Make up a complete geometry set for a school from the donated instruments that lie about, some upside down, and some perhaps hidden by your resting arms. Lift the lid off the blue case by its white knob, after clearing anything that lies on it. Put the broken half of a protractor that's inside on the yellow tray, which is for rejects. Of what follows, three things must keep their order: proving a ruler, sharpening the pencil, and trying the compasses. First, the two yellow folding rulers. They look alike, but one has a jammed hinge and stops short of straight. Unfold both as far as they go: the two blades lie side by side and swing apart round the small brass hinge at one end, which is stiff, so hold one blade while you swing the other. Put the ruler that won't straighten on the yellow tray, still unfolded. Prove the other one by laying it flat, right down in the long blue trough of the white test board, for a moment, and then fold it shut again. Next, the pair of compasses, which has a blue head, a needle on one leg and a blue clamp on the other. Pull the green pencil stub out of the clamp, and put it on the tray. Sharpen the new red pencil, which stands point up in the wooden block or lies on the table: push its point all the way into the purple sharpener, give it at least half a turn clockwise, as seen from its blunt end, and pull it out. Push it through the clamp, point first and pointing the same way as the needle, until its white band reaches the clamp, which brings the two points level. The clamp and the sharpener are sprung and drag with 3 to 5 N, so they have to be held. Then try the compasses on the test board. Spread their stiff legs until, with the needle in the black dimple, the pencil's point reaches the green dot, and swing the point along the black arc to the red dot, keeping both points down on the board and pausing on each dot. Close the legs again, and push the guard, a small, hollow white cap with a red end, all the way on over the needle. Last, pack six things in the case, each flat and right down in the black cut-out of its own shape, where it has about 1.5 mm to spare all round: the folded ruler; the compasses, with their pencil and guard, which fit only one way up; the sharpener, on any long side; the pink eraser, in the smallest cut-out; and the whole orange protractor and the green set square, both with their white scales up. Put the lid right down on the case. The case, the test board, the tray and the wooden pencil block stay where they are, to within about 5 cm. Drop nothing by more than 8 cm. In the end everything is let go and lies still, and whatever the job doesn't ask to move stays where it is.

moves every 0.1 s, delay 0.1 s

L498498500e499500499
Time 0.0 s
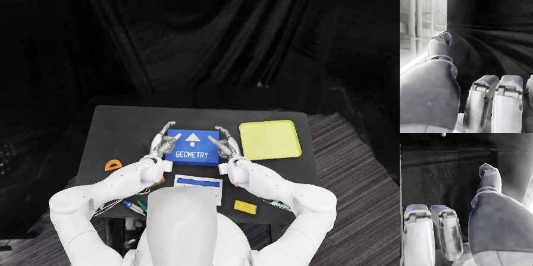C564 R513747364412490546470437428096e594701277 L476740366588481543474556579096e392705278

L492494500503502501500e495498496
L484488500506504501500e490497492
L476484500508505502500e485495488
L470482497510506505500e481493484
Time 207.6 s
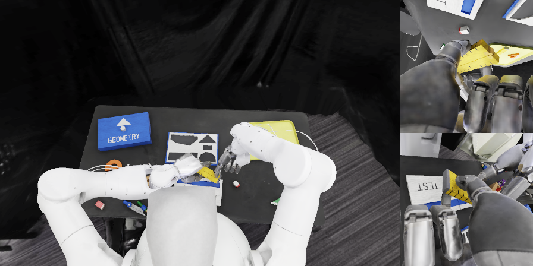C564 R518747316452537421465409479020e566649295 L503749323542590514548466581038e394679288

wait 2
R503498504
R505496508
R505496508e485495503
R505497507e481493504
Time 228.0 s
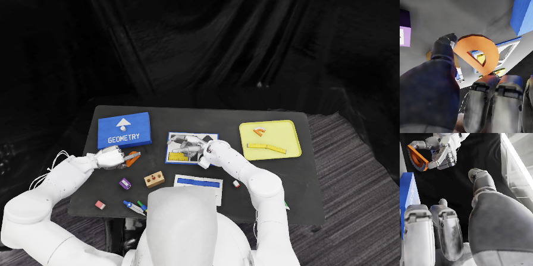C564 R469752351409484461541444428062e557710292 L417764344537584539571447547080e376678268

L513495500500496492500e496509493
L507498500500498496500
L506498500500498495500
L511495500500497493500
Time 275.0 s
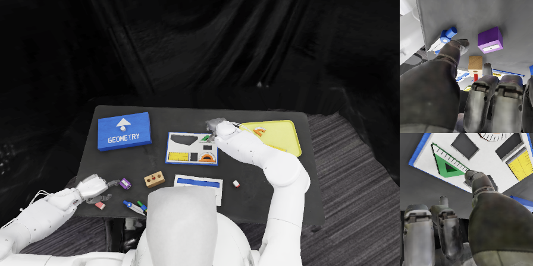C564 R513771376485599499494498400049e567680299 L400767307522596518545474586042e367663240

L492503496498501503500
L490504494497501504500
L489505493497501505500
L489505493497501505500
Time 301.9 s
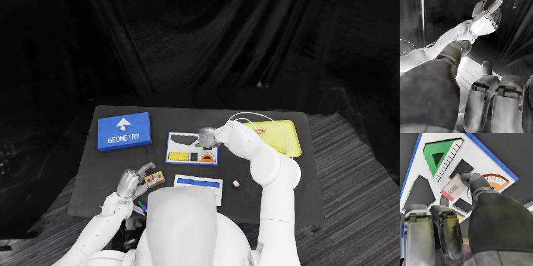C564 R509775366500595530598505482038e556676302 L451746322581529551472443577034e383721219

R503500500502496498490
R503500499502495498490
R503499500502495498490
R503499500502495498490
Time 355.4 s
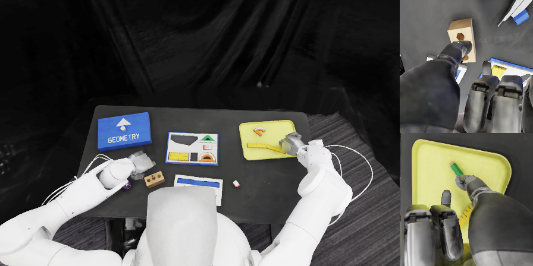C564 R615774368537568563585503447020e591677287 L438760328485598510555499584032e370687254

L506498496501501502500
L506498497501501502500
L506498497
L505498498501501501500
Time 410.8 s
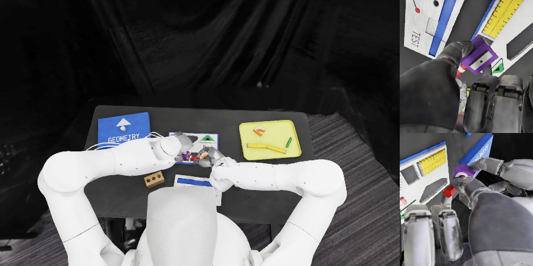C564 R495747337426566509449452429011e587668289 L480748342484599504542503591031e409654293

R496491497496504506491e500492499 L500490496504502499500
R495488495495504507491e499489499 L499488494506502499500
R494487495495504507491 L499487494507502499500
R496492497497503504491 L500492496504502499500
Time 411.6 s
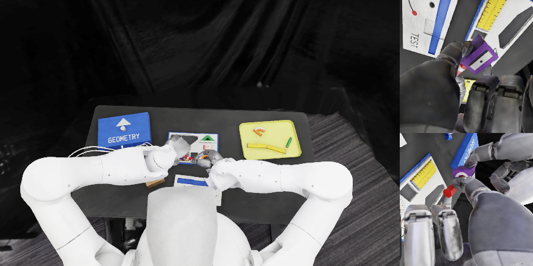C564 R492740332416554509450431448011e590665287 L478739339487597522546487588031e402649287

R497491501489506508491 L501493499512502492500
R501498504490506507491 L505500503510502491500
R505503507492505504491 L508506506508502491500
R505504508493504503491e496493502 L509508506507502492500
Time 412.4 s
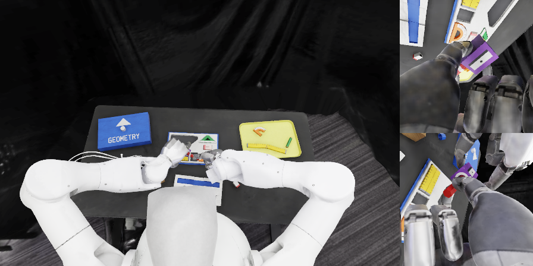C564 R495741336412546510453415475011e590665286 L481741343506589545542457580031e398658287

R504505506498502502491 L507507504503502496500
R503503505498502501491e495493503 L506506502502501496500e490528498
R502503505498501501491e494491504 L506505502502501496500e491527497
R502503505499501501491 L505505502502501497500
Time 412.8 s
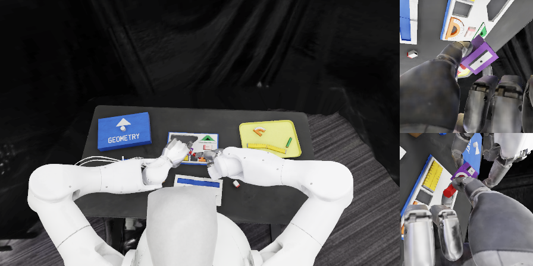C564 R497743338412545511453414481011e589664287 L483744346511586549540451578031e394669287

R502503504499501501491 L505505501502501498500
R502502504499501501491 L506504502502501498500
R502502503 L505504501502501498500
R501502503500501501491 L505503501501501498500
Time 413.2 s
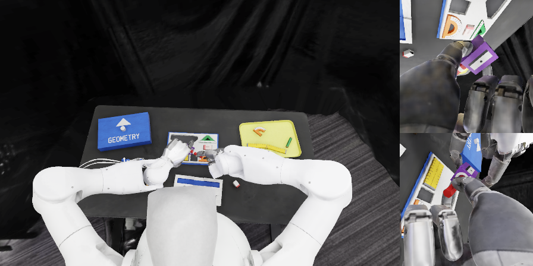C564 R498745340411545511454413484011e589664287 L484746347514585552538447576031e393675287

R500502503499501501491e496494503 L504503500501501498500
R501501503e495493503 L504503500
R501500503500500501491 L504502501501502498500
R500500503 L504502500e495517495
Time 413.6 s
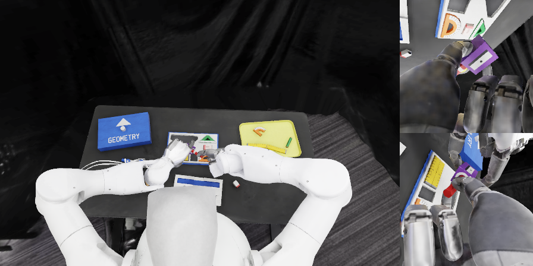C564 R499746341411545512454412486011e588663288 L485748348516584553537446575031e393679287

R500501502500501501491 L504502500501501499500e494520494
R500501502 L504503499
R500500502e496495502 L504502499501501498500
R500500503500500501491e496494502 L504502500
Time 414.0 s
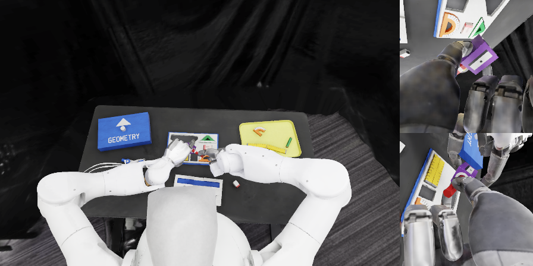C564 R500747341411544513454412488011e588664288 L486749349517583554537444574031e392684285

R500500503 L504502500501501499500e497515495
R500500502500500501491 L504502500502501499500e496518493
R500500502499501501491 L503502499
R500501502 L504502499501502498500
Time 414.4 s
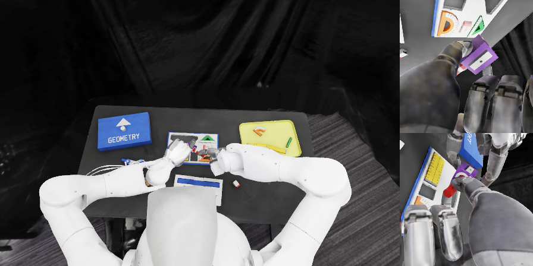C564 R500748342411544513455411490011e587663289 L487750350518581555536442573031e392689284

R500501502 L504502500
L503501499e498510496
L503500498e498509496
L502500497
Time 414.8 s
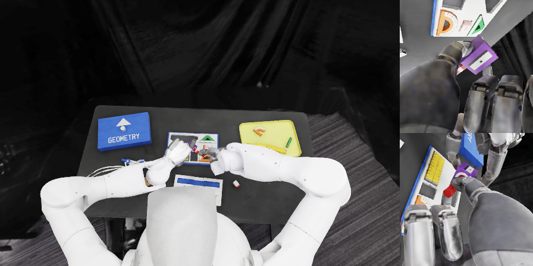C564 R501749343411544513455411491011e587663289 L487750351520581556535441573031e391691283

L502500498
L502500498
L503500498
L503500498
L502500498
L502500498
L502499498
L502499498
L502500498
L502500498
R503497497 L503500498
R507496494 L503500498
R507496494
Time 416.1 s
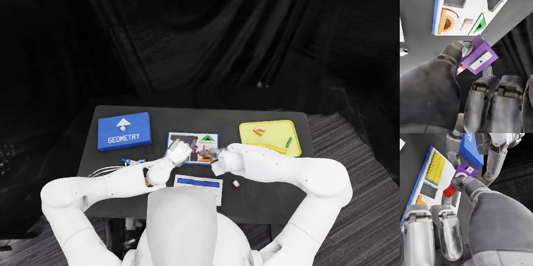C564 R502748342411544513455411490011e588663288 L488750350521580556536441572031e391692283

R506496494 Le497510495
R506496495 Le497512494
R506497495
R505497496
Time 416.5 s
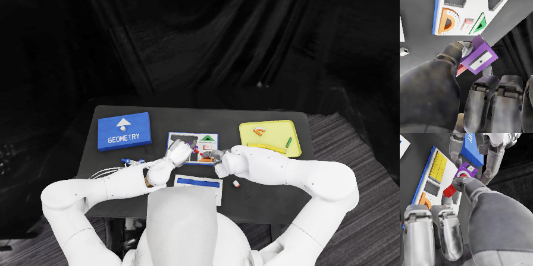C564 R505747339411544513455411490011e591661285 L488750350521580556536441572031e391694282

R504497496e501492497
R504498496e500492497
R504498497 Le498511494
R503498498 Le498511493
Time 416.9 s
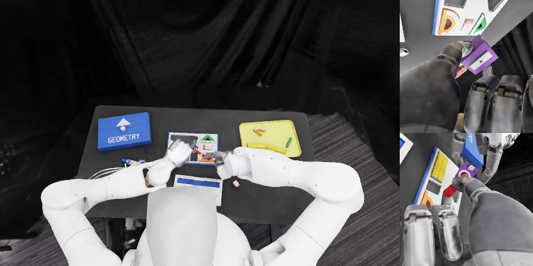C564 R507746338411543513455411490011e592659284 L488750350521580556536441572031e391695282

R503499498
R503499497
R503499497
R503499498
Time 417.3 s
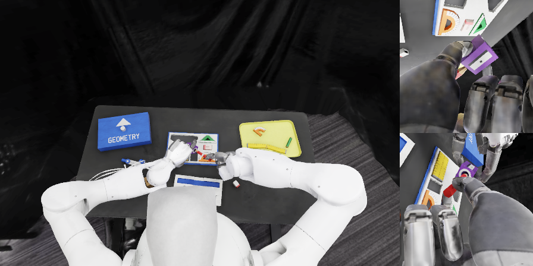C564 R508746337411543513455411490011e593659283 L488750350521581556536441572031e390697281

R502499498
R502499498 Le499508495
R502499498 Le499509495
R502499498e499494499
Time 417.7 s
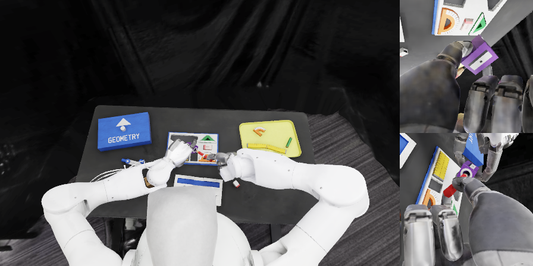C564 R509745336411543513455411490011e594658282 L488750350521580556536441572031e390699280

R503499498e499493499
R502498498
R502498498
R502499498
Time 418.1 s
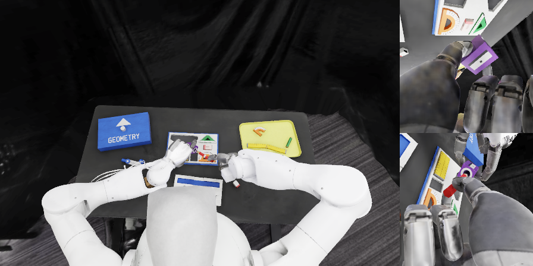C564 R510745335411543513455411490011e594657281 L488750350521580556536441572031e390699279

R502499498
hold
Le499505497
Le499505497
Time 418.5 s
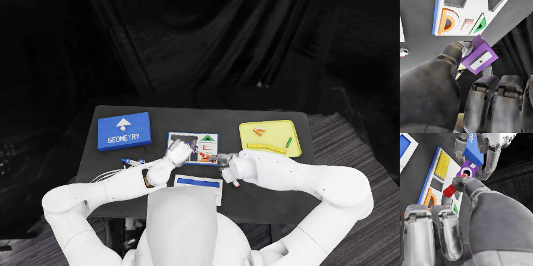C564 R511744334411543513455411490011e595656280 L488750350521580556536441572031e390700279

hold
hold
hold
hold
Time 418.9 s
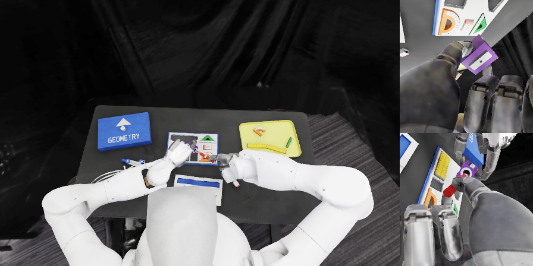C564 R511744334411543513455411490011e595656280 L488750350521581556536441572031e390700279

hold
hold
hold
R506500499 L500501500500502502500
R512500497 L500503500500504503500
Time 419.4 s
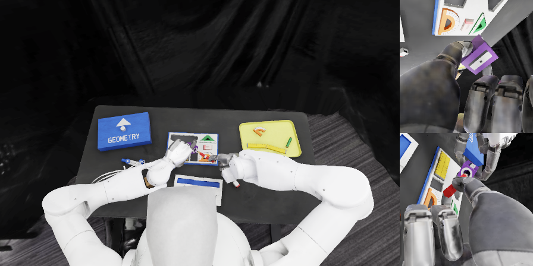C564 R511744334411543513455411490011e595656280 L488750350521581555537441572031e390701279

R514500497 L500504501500505503500
R513500498 L501504501500505504500
R513500498 L501503501500505504500
R513500497 L501503500500505503500
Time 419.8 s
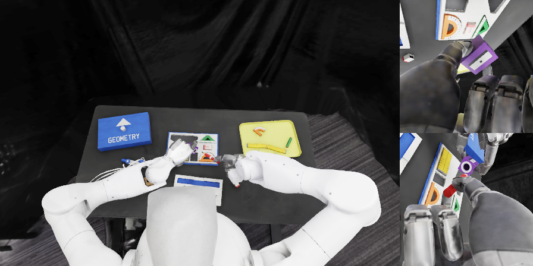C564 R517744333411543513455411490011e598656276 L488752350520582554545443569031e390699279

R513500497 L500504500500505503500
R513500498 L501504500500505504500
R513500498e503494493 L501503501500505504500
R513500497e502493493 L501503501500505504500e503489507
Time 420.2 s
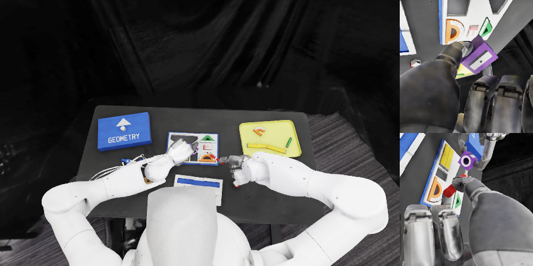C564 R523745332411543513455411490011e601656272 L488753350520583552552446566031e391698280

R513499497 L501504500500505504500e503487508
R513499498 L501503501501505503500
R513500498 L501503501500505503500
R513500498 L501503500500506504500
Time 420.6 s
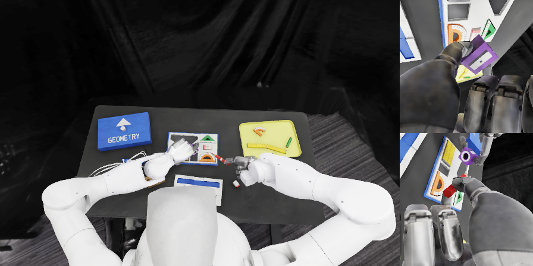C564 R529744331411543513455411490011e603654269 L489755351519584551559449562031e392695283

R513500498 L500504500500505504500
R513500497e501494494 L500504501500505503500e505487508
R514500497e501493494 L501503501500505504500e506484509
R513499498 L501502501500505504500
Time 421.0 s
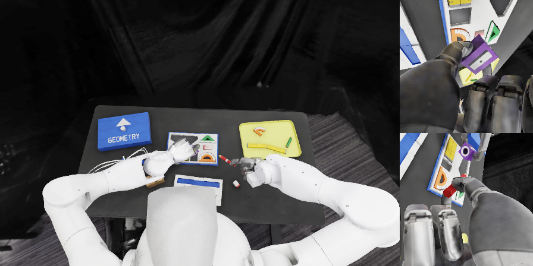C564 R535745330411543513455411490011e605653265 L489757351519585549567452557031e393692285

R507500499 L501507500500509506500
L502510501500514509500
L502510502500515510500e515484513
Re495493504 L502509501501514510500e516482514
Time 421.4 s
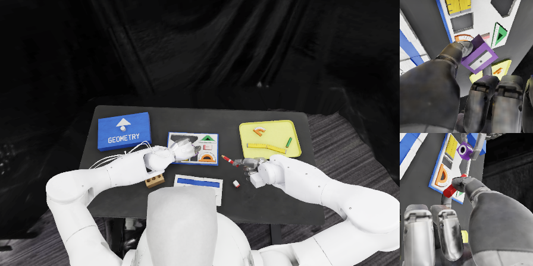C564 R537744329411543513455411490011e606652264 L489760351517587546579460546031e396688288

Re495492505 L502504501501508506500
L501505501500507505500
L501508501500510507500
L501506501500509507500e516486510
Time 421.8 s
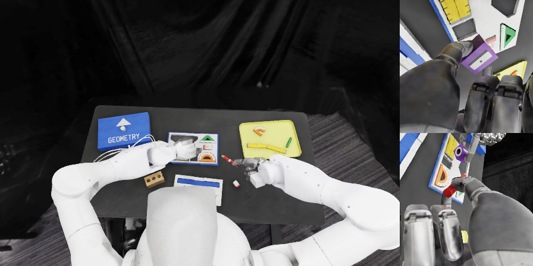C564 R537744330411543513455411490011e605651264 L490763352515589544589469533031e401684292

L501505500500508506500e516484510
L501505501500509506500
Re496494504 L501506501500508506500
Re495494504 L501504501501506505500
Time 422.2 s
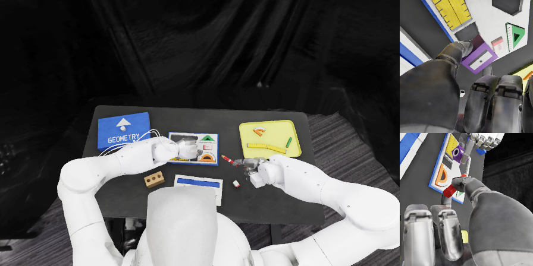C564 R537745329411543513455411490011e605651265 L490766352512590542595477522031e407680296

L501504500500506504500e513489506
L500504500500506504500e515488506
L500503501500505504500
L500503501500505504500
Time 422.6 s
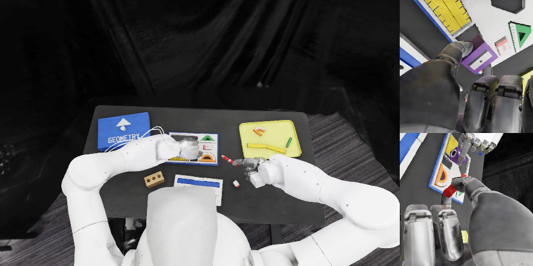C564 R537745330411543513455411490011e604650265 L491768352510591541598483513031e412677298

L500503501500505503500
L500503501500504503500
L500502500500503503500e512490503
L500502500500503502500e513489504
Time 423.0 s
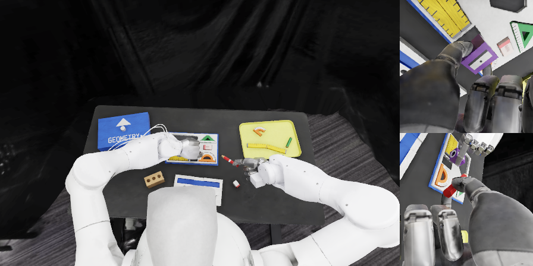C564 R537745330411543513455411490011e603649266 L491769352509591540599487507031e415677299

L501501501501504503500
Re497496503 L500503500500504504500
Re496495503 L500503501500504503500
L500503501500505503500
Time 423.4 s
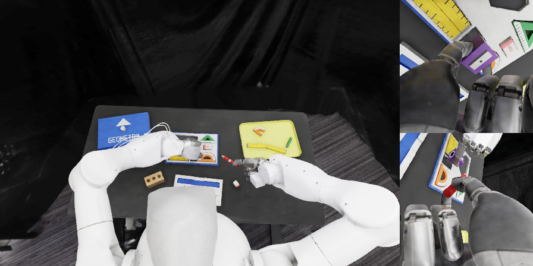C564 R537745330411543513455411490011e603649266 L491770353507591540600491502031e420674300

L499503500500505503500e513494502
L500503500500504503500e514492502
L501500502500502502500
hold
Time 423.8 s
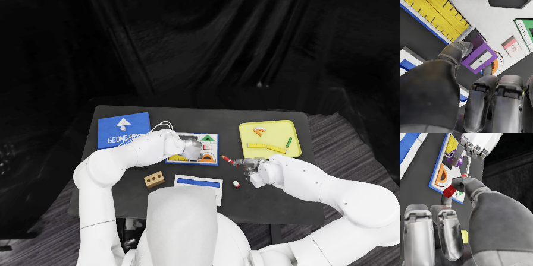C564 R537745329411543513455411490011e603648266 L491771353506592540600495496031e424673301

hold
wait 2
L499503500
L499506500
L500507500
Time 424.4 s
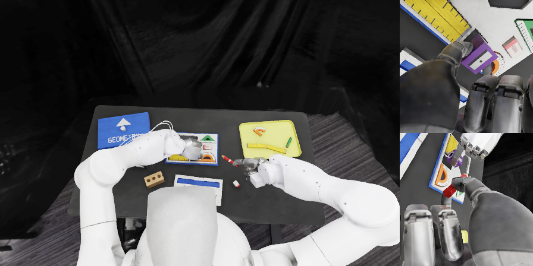C564 R537745330411543513455411490011e602648266 L491772353506592539600495496031e425673301

L500506500
L500504500e507497501
L500503500e507497501
L501503501
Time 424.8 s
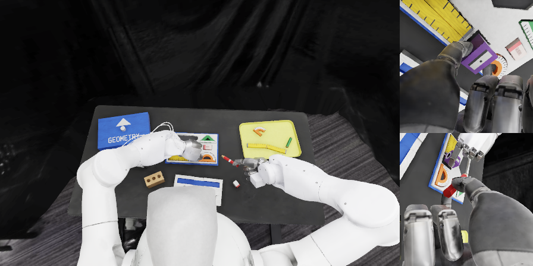C564 R537745330411543513455411490011e602648266 L491774353506592539600495496031e426674302

L500504500
L500503500
L500503500
L500504500
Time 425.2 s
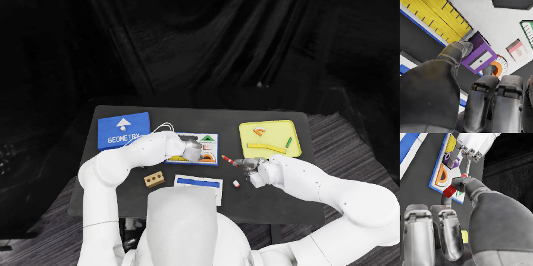C564 R537745330411543513455411490011e602648266 L491776353506592539600495496031e427674302

L500503500
L500502500
L500503501
L500503501
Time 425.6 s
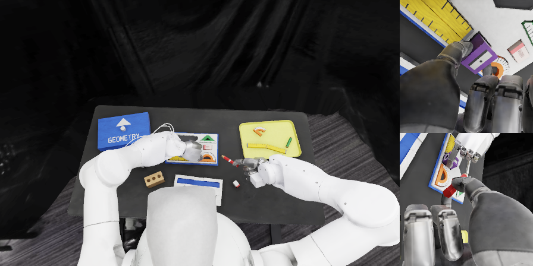C564 R537745330411543513455411490011e602648266 L491777353506592539600495496031e427675302

L500503500
L500503500
L500503500
L500503500
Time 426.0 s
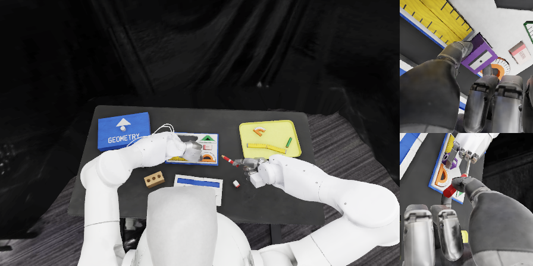C564 R537745330411543513455411490011e602648266 L491778353506592539600495496031e428676302

L500502500
hold
hold
hold
L500500500500500500514
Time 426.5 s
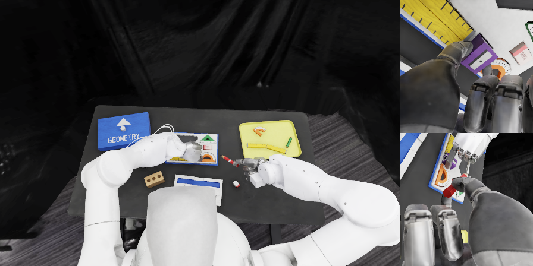C564 R537745330411543513455411490011e602648266 L491779353506592539600496496031e428677302

L500500500500500500510
hold
hold
hold
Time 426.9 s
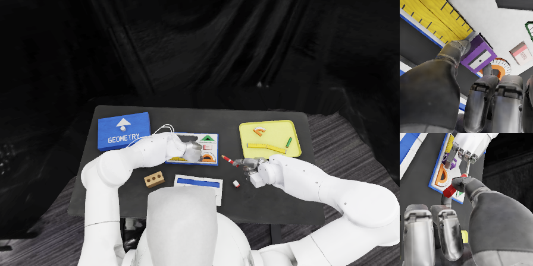C564 R537745330411543513455411490011e602648266 L491779353506592539600496496038e428677302

hold
L500497500500500500507
L500494500500500500507
L499490500
L499487500
L500486501
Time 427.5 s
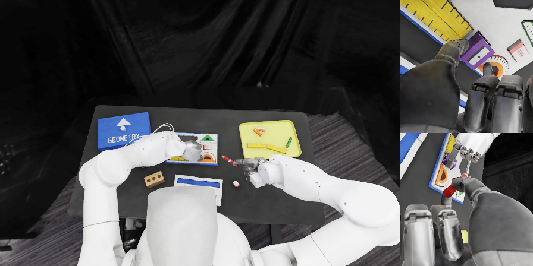C564 R537745330411543513455411490011e602648266 L491776353506592539600495496043e427674302

L500487500
L499487500
L499486500
L500489500
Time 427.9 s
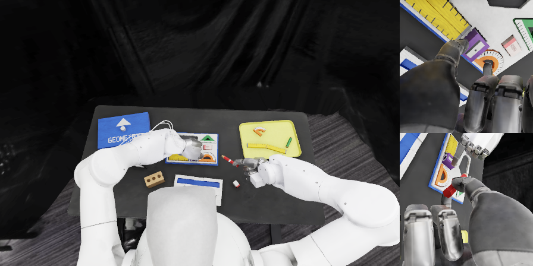C564 R537745330411543513455411490011e602648266 L491770353506592539600495496043e425670301

L500495500
hold
hold
hold
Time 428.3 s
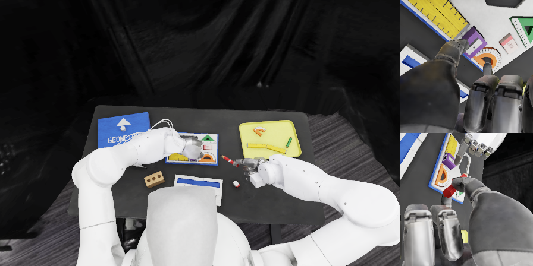C564 R537745330411543513455411490011e602648266 L491768353506592539600495496043e424669301

L494500503500495500500e495500499
L477500509499483498500e481499496
L454501516498468495500e464499491
L432503518497457495500e451500485
L415505511497452497500e444501478
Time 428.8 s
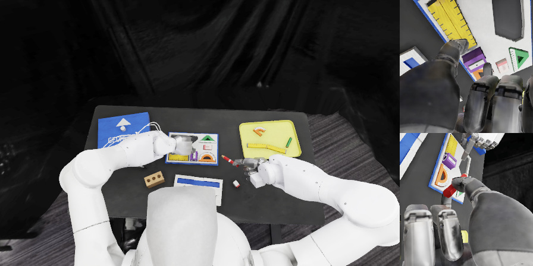C564 R537745330411543513455411490011e602648266 L477768357496593538595491531043e413668297

L407507499497451500500e443502471
L408508487495454502500e447503467
L419507477495460503500e456503467
L438505474496470504500e467503472
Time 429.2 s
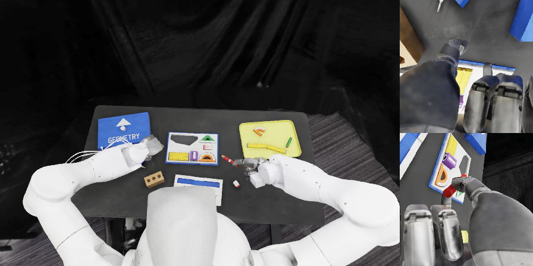C564 R537745330411543513455411490011e602648266 L438771353473594521551495586043e392669285

L464503482497483503500e481503482
L487501494499494501500e494501494
L498500499
hold
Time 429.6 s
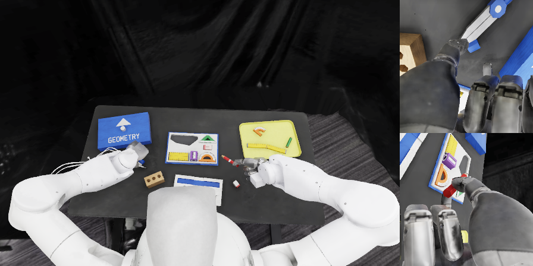C564 R537745330411543513455411490011e602648266 L425772346467594511531500595043e384670278

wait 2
L499505499500500500510
L498509498500500500510
L498509497500500500505
L499508497
